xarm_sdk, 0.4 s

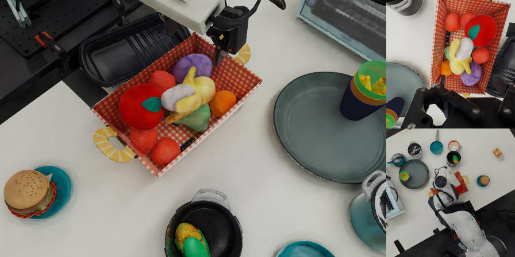R 508 -11 197, -2 -2 -100, -100 -8 2, 88. Camera 727 -265 563, -30 35 -88, 75 66 1
arm.set_servo_cartesian([508.4, -10.6, 197.3, 178.7, -0.9, -85.3])
arm.set_gripper_position(850)

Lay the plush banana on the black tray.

arm.set_servo_cartesian([520.8, -13.7, 191.9, 180.0, -0.1, -84.8])
